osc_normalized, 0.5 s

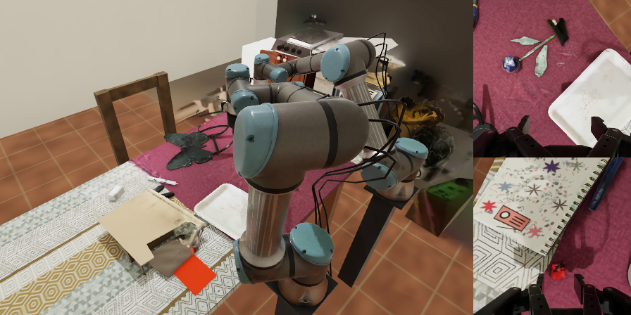R 746 -269 53, 1 0 -100, -51 86 0, 47. L 435 173 208, 0 0 -100, -81 59 0, 88. Camera -199 759 875, 57 -52 -63, -67 -74 0

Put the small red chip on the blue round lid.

[-0.007, -0.004, -0.138, 0.000, -0.003, -0.022, 0.13, 0.000, 0.000, 0.000, 0.000, 0.000, 0.000, -1.00]
